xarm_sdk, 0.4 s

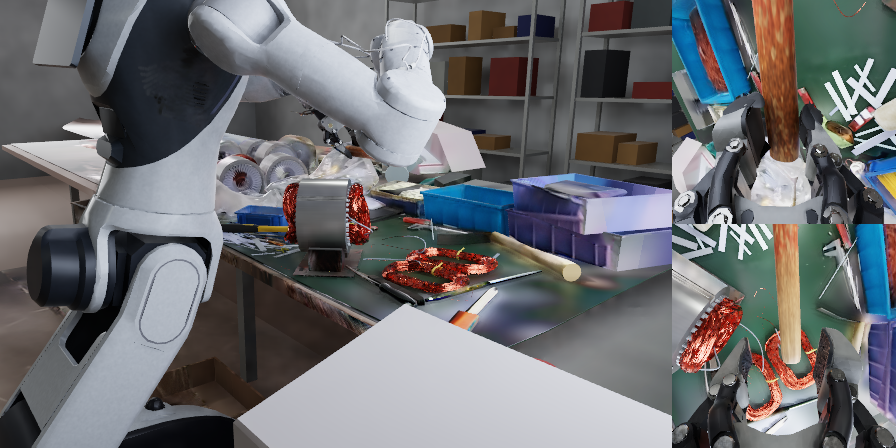R 429 -127 266, 37 51 -78, 93 -20 30, 59. L 476 48 234, 47 -37 -80, -81 18 -55, 29. Camera -448 -1048 396, 60 76 -24, 79 -62 0
right.set_servo_cartesian([429.3, -127.2, 266.1, 158.7, -33.4, 89.8])
right.set_gripper_position(415)
left.set_servo_cartesian([475.7, 48.1, 233.8, -145.4, -12.5, -110.8])
left.set_gripper_position(202)

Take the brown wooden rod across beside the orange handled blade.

right.set_servo_cartesian([442.4, -115.0, 250.1, 159.0, -31.5, 90.7])
right.set_gripper_position(327)
left.set_servo_cartesian([475.7, 48.1, 233.9, -145.3, -12.4, -110.8])
left.set_gripper_position(0)
